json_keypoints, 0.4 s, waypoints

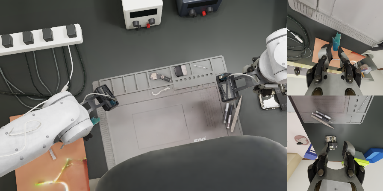R 342 -301 135, -1 0 -100, 100 6 -1, 44. L 304 183 47, 1 2 -100, -89 -45 -2, 16. Camera 190 26 1078, 17 -3 -99, -16 -99 0
{"right": {"points": [343.2, -300.4, 255.2, 309.9, -302.9, 135.6, 373.5, -299.0, 134.8]}, "left": {"points": [302.4, 180.7, 166.7, 288.1, 174.8, 46.3, 320.1, 191.1, 47.1]}}

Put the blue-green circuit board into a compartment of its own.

{"right": {"points": [343.2, -300.2, 255.2, 309.5, -302.7, 135.6, 374.1, -298.8, 134.8]}, "left": {"points": [346.3, 96.2, 165.8, 333.3, 93.5, 45.6, 362.8, 100.5, 46.1]}}
